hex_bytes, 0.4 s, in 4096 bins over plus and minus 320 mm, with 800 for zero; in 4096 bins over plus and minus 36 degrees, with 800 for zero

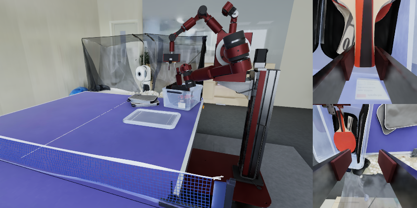R 149 148 1684, 1 100 1, -92 0 38, 48. L 237 410 1490, 21 94 26, 93 -10 -36, 30. Camera 482, 0 29 96, 100 0 0

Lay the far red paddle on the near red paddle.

8008008008008008008007E48038438057C47F7FFF
